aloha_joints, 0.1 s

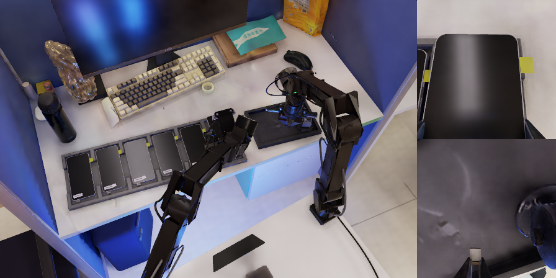R joints -14 101 68 -54 0 26, 310 -375 43, 1 -1 -100, -63 -77 0, 7. L joints -57 139 113 -27 -34 -35, 378 -157 51, 69 -15 -70, -21 -98 0, 76. Camera -226 225 1209, 45 -24 -86, -48 -88 -1
[-0.990, 2.423, 1.973, -0.479, -0.602, -0.612, 0.86, -0.253, 1.758, 1.188, -0.942, 0.005, 0.456, 0.08]

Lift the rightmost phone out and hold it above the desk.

[-0.990, 2.417, 1.964, -0.465, -0.608, -0.606, 0.70, -0.252, 1.752, 1.186, -0.940, 0.004, 0.455, 0.00]
